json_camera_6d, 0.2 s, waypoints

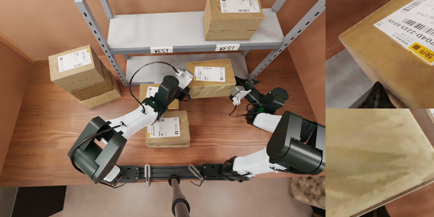R 316 -139 679, -58 -76 31, 31 -55 -77, 0. L 103 -128 690, 57 -56 60, 74 66 -9, 0. Camera 786, -4 -33 -94
{"right": {"position": [0.316, -0.139, 0.679], "rotation": [-0.756, 0.349, -0.553, 0.312, -0.551, -0.774], "gripper": 0.000}, "left": {"position": [0.103, -0.128, 0.690], "rotation": [0.348, -0.500, -0.793, 0.743, 0.663, -0.092], "gripper": 0.000}}

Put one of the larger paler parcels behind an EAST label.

{"right": {"position": [0.334, -0.168, 0.717], "rotation": [-0.790, 0.369, -0.489, 0.240, -0.548, -0.801], "gripper": 0.000}, "left": {"position": [0.133, -0.171, 0.710], "rotation": [0.302, -0.485, -0.821, 0.766, 0.636, -0.094], "gripper": 0.000}}
